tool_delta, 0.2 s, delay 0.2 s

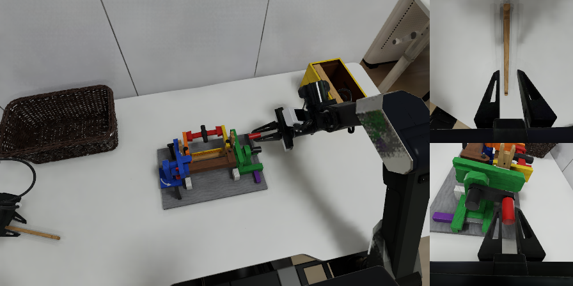R 112 596 373, -96 25 -13, -19 -25 95, 15. L -453 622 138, 0 100 1, 20 -2 98, 22. Camera 671, 0 86 51, 100 0 0

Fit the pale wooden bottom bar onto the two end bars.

R500500500500500500485 L498498530500500500499
